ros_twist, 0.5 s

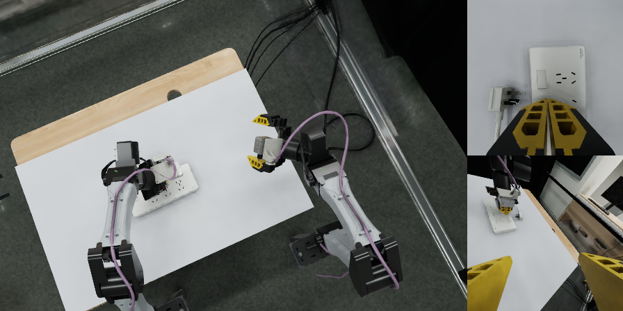R 339 -192 197, 65 66 -39, 76 -49 43, 94. L 370 88 44, -5 -40 -92, -100 2 5, 0. Camera 125 -34 1295, 18 -8 -98, -42 -91 0

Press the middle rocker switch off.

right_twist: {linear: {x: 0.000, y: 0.000, z: 0.000}, angular: {x: 0.00, y: 0.00, z: 0.00}}
right_gripper: {position: 0.094}
left_twist: {linear: {x: 0.000, y: -0.001, z: -0.002}, angular: {x: -0.01, y: 0.00, z: 0.01}}
left_gripper: {position: 0.000}
